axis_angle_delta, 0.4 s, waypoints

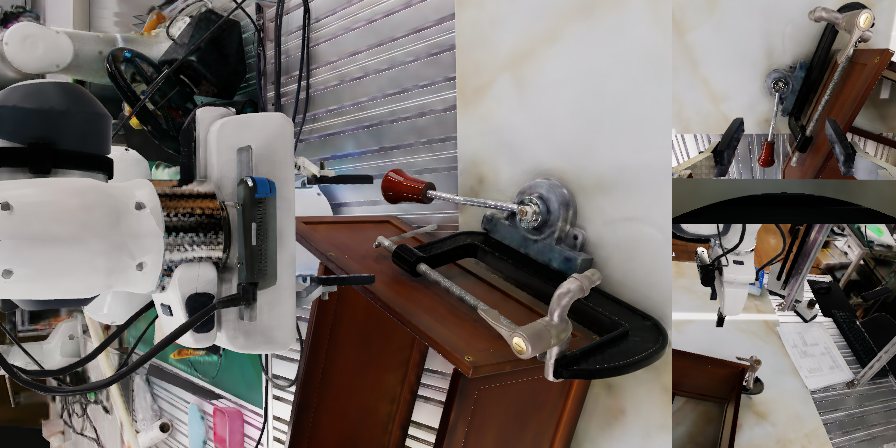R 501 9 272, 1 2 -100, -1 -100 -2, 80. Camera 1041 15 656, -83 0 -55, 55 -1 -83

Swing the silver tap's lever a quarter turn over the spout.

position: 2.5 -3.0 -0.1; rotation: 0.69 -0.13 -0.71 4.5; gripper: 4.5
